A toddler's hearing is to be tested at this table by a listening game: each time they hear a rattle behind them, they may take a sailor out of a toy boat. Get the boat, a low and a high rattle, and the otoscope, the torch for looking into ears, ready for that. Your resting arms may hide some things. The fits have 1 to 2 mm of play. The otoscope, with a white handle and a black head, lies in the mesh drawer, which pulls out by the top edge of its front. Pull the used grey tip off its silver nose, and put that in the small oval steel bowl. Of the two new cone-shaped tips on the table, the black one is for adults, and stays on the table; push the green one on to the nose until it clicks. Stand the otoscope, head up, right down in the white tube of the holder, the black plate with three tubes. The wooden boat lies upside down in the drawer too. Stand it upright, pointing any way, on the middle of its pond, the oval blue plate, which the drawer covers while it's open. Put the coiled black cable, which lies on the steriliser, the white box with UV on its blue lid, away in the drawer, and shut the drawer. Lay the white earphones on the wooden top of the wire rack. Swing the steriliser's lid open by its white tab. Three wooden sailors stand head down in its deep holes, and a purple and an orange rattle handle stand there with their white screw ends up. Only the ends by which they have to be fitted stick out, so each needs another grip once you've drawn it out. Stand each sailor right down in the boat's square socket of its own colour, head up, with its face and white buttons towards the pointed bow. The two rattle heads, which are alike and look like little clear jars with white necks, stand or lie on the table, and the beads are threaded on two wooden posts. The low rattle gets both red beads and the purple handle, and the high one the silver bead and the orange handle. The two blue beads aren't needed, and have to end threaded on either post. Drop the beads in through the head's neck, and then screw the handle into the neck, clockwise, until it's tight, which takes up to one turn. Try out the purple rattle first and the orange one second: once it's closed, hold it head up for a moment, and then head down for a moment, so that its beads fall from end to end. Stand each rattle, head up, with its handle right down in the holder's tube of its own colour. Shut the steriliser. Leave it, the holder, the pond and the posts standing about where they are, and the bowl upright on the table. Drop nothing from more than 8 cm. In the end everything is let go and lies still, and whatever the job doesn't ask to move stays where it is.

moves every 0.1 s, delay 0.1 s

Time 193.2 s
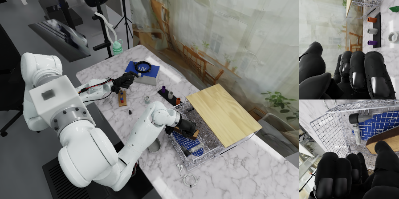C553 R551702343511598514406506533037e464680294 L476680428595471487529562573049e359672354

R519513479497515512500
R519513479497515511500
R516515482497517510500e515489532
R513515486498516507500e510488533
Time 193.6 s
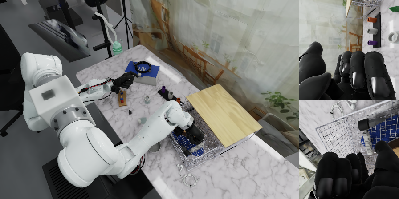C553 R558707334498600507416495554037e469677305 L476680428595471487529562573049e359672354

R505512495500510505500
R504511496499509503500
R503512498499510502500
R502511498500510501500e502492518
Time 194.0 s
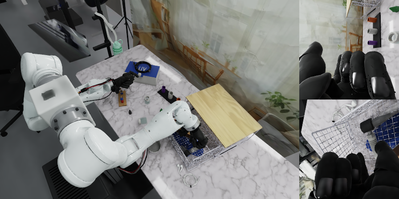C553 R560713332494600506425491566037e472674313 L476680428595471487529562573049e359672354

R502509498500508501500e499492519
R500506501501505502500
R501505500500504501500
R500506500500505500500
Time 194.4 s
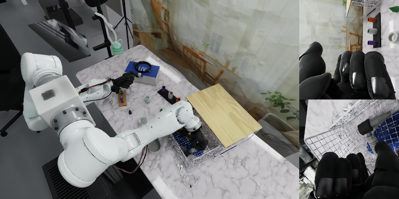C553 R560716332494600507431491572037e473672317 L476680428595471487529562573049e359672354

R500508500500506500500
R500507500500506500500e500494510
R500504500500503500500e498495511
R499502501
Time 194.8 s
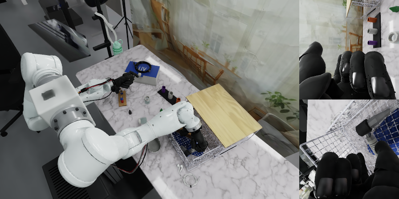C553 R560718332494600507436491577037e473671319 L476680428595471487529562573049e359672354

hold
hold
hold
R502502501499502499500
R503505502498504498500
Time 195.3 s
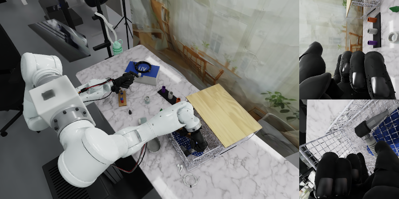C553 R560719332495600507437491577037e473670321 L476680428595471487529562573049e359672354

R503507503497504499500
R503506502497505499500
R503505501498504499500
R502506501
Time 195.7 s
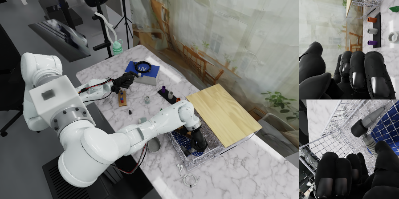C553 R561721333498600503442496582037e476668322 L476680428595471487529562573049e359672354

R501507500499501500500e500496506
R501507500e500496507
R499508502500502500500
R500508501
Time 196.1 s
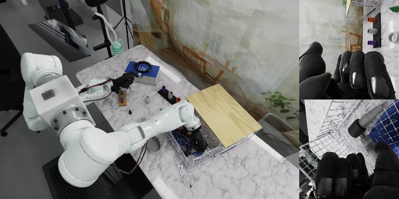C553 R562724333498600502444497583037e477667324 L476680428595471487529562573049e359672354

R501507500
R501507500500501500500
R501508500500502499500
R501505500
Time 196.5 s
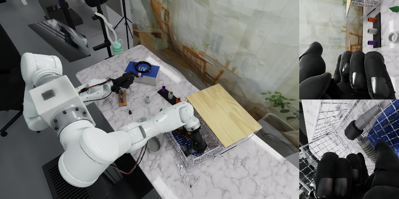C553 R562727334499600502445498583037e478667324 L476680428595471487529562573049e359672354

R500505499
R501506500
R500506499
R500505499
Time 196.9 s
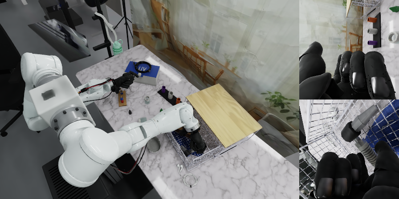C553 R562729334499600502445498583037e478666324 L476680428595471487529562573049e359672354

R500506499
R500507500
R500500500
R500500500500500500500
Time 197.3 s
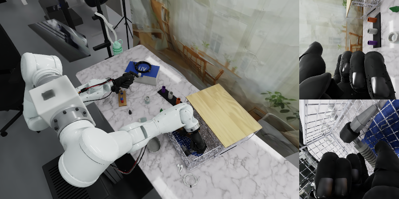C553 R563729334500600502445499583037e479666324 L476680428595471487529562573049e359672354

hold
hold
hold
hold
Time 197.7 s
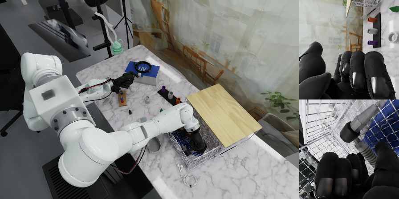C553 R563729334501600502445499583037e479666324 L476680428595471487529562573049e359672354

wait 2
R500501500500500500461
R500501500500500500461
R500500499500500500487
R500500500500500500487
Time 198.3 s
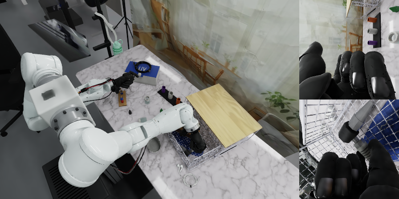C553 R563730334501600502445499583018e478666324 L476680428595471487529562573049e359672354

R500500500500500500487
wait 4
R500485500500498500490
R500470500501497501490
R501475501
R502476500502492501490 L503498499503504501500
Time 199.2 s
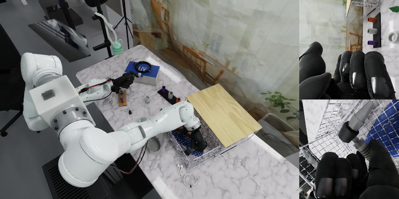C553 R563722334500600503443498582018e476667324 L476680428595471487529562573049e359672355

R499471500502484503490 L505495498507508502500
R500465502503481501490 L508493498511512503500
R498467504502481501490 L510491497513514503500
R495467508499482499490 L510490498513514503500
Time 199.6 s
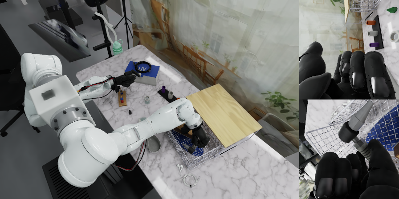C553 R562710335493600504423492564018e470670322 L479677426592477469539554575049e357673363

R493467513497482497490e488508490 L510490498513514503500
R495480510498489497490e495507489 L506494499509509502500
R494481511495491495490 L506494499508509502500
R490476516493487494490 L508493497510512503500
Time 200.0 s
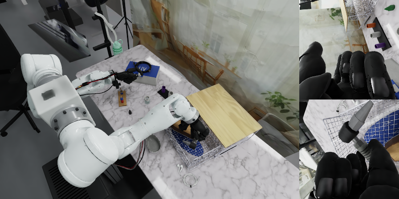C553 R560701338497600499413497550018e467672319 L482674425587485454548546575049e356673373

R491481516496490496490 L507493500509509502500
R491481515495490495490 L507493499509509502500
R489476518493487494490e496506490 L509493497511512503500
R491482516496490495490e499505490 L507493499509509502500
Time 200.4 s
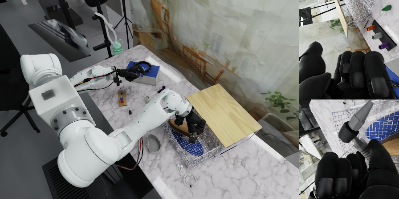C553 R556693345504599491406507535018e463673318 L485672424580495440557538572049e357672383

R492482515494489494490 L507493499509510502500
R488479519491485494490 L509493496511513503500
R485479524491483493490 L511490498514514503500
R485481524491484492490 L511489497514515503500
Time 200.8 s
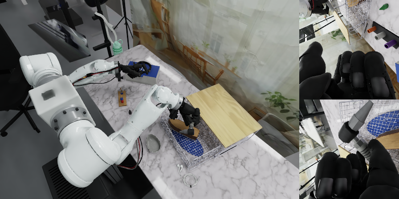C553 R551684353517597482403520512018e461675314 L489668422567509426569529566049e361670397

R484485523490484492490 L511489497514515503500
R483487524490484493490e503505485 L512489498514515503500
R483491523490485493490e506505484 L512489498513515503500
R483491524490484492490 L511489498514515503500
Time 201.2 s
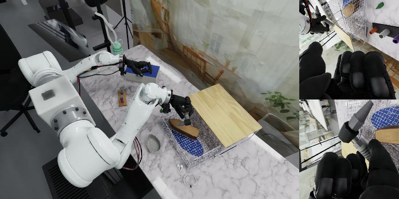C553 R544679362532591474405530487018e461677309 L493664420548527416581522554049e367666410

R482493524490484492490 L511489498514514503500
R482494523489485493490 L511489498514514503500
R482495523489485493490 L511490498514515503500
R481496524489485493490 L511490498514515503500
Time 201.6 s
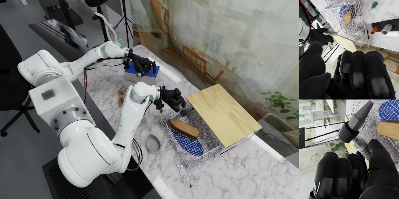C553 R537676372548582470415536461018e462678304 L497661418527545415591517538049e378661421

R480497523488485493490e514502489 L511490497513514503500
R480498523488485492490e518501489 L511490496513514503500
R482496523488485491490 L511492495513514503500
R481496523488485492490 L511492495514514502500
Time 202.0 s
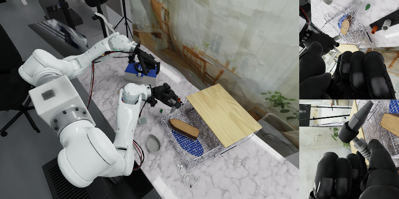C553 R530676380561572468427535441018e466679301 L500659417509560420596517524049e388656427

R480497523489485493490 L511492494514515503500
R480497523489486492490e520497498 L510493493513515503500
R480497522488486492490e524495500 L510493493513514503500
R481496522487486491490 L509495493513513503500
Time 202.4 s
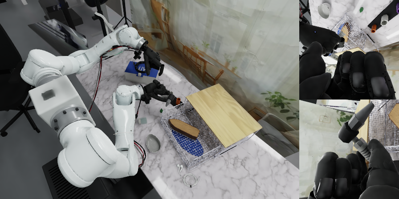C553 R521676388574560471445530422018e471678300 L504657414490574433598519506049e401650431

R480497522488486492490 L508495493511512503500
R479498521488486492490 L507496494509510502500
R479498521488487491490e519493505 L504497498505505501500
R481498519489488492490e520492507 L501499500
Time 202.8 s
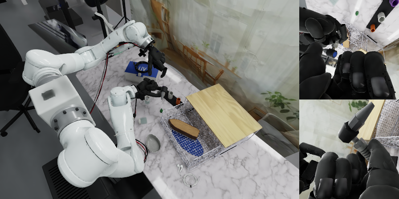C553 R512676397586546477465519408018e476677301 L506655411478582447597522494049e410645432

R489496513493492494490 Le497494505
R490497511494493496490 Le496493505
R490499511493493496490 L500501503
R490499510494494496490
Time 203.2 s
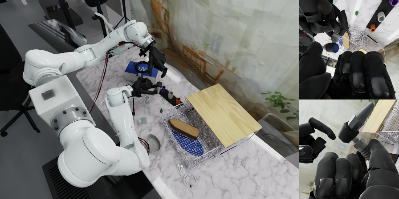C553 R506676403592536484480509402018e482675303 L507655411477582448597523494049e410643433

R492498508496495496490
R495498506498496497490e510495505
R496497505498497498490e511494505
R496496505497497497490
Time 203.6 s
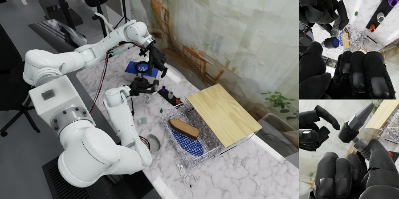C553 R504676405594532487485505401018e484674304 L507655411477582448597523494049e410643433

R495497506497497497490
R495498506497497498490 Le497495504
R495498506498497498490 Le497495504
R497498504
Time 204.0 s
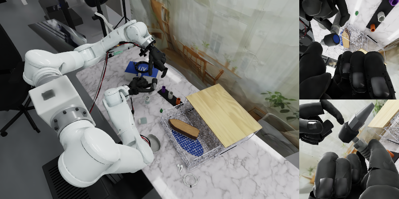C553 R502676407595529490489500401018e485672305 L507655411477582448597523494049e410642433

R499498502
R500497501
R500497501
R500498501
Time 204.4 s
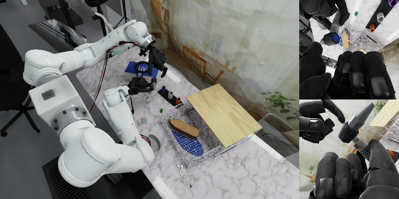C553 R501676407596528491490500400018e486672306 L507656412477582448597523494049e410642434

hold
hold
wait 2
L497505498499498499500
L494511496498495497500
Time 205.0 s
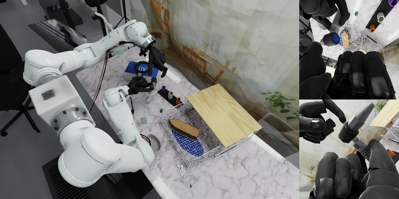C553 R501676407596528491490500400018e486672306 L507656411479582447597522495049e408642434

L493515494498496498500
L494514494
L496510494499499500500
L497505497
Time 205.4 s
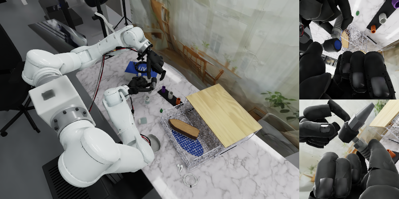C553 R501676407596528491490500400018e486672306 L505660409482581445598520498049e404645433

L498505497
L499505496
L498507495
L498507495
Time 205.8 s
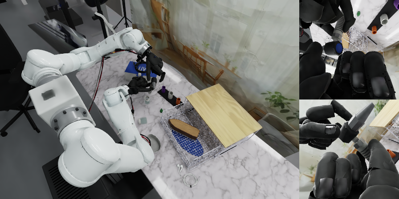C553 R501676407596528491490500400018e486672306 L504662408483581444598520499049e402647433

L498506496
L499504498
L499502499
hold
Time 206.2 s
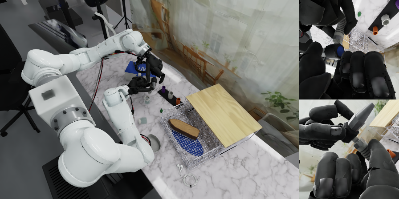C553 R501676407596528491490500400018e486672306 L504664407483581444598520499049e402647432

hold
L500501500500500500460
L500501500500500500460
L499501500500500500477
